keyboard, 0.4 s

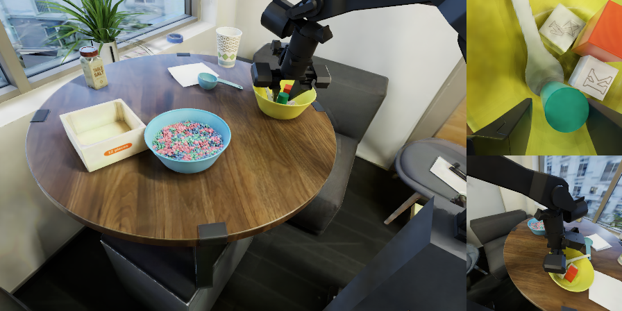R 163 342 612, -3 96 26, 99 -1 14, 37. Camera 405, 7 67 74, 100 -10 0

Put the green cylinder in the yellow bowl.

> d9 r40 s12 i1 j1
